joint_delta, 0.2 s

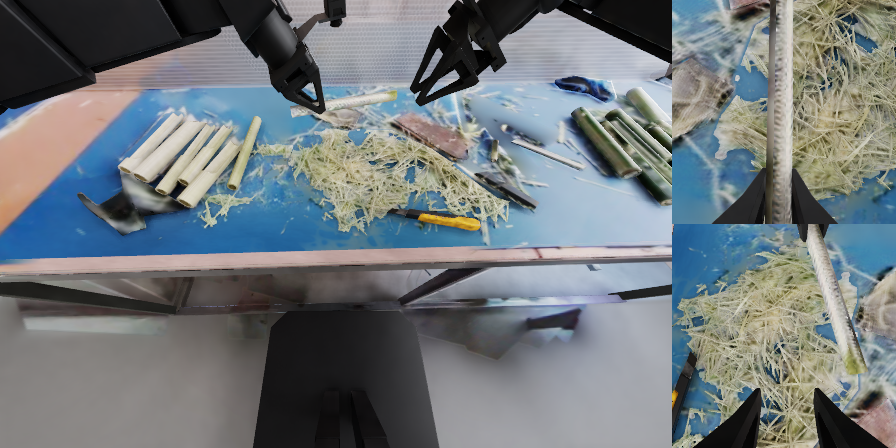R joints -89 42 80 -84 -99 49 68, 567 -115 145, -2 59 -81, 100 3 0, 37. L joints 92 -36 -87 92 93 -19 -63, 589 60 113, 13 -49 -86, -97 -25 -1, 17. Torso joints 140. Base. Camera 219 26 305, 50 0 -86, 0 -100 -1

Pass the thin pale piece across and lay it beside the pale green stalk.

R509550499428517470474501 L500478498544496573501483 B500500500
